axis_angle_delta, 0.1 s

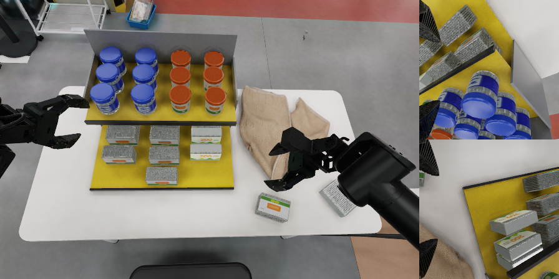R 410 -226 130, 14 50 -85, 96 -29 -1, 89. L 514 293 237, 49 -43 -76, 66 -39 64, 83. Camera 149 -2 866, 44 -6 -89, -2 -100 6

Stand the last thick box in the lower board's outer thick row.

right position: -3.3 -1.0 -1.6; rotation: -0.95 0.29 -0.10 5.6; gripper: 9.0
left position: 0.0 0.0 0.0; rotation: -0.86 0.23 -0.45 0.1; gripper: 8.3
